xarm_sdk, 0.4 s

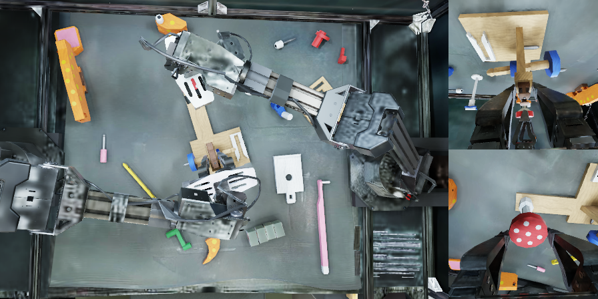R 198 51 129, 2 1 -100, -91 -41 -2, 52. L 29 -8 114, 49 13 -86, -30 95 -2, 22. Camera 10 10 846, 5 -6 -100, 1 -100 6
right.set_servo_cartesian([197.6, 50.8, 129.2, -178.9, 0.3, -65.7])
right.set_gripper_position(699)
left.set_servo_cartesian([28.6, -7.8, 113.6, -178.8, 30.3, -162.1])
left.set_gripper_position(294)

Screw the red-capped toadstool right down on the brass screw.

right.set_servo_cartesian([198.0, 51.3, 130.1, -178.9, 0.3, -65.8])
right.set_gripper_position(850)
left.set_servo_cartesian([28.9, -8.5, 113.3, -178.9, 30.4, -162.0])
left.set_gripper_position(488)
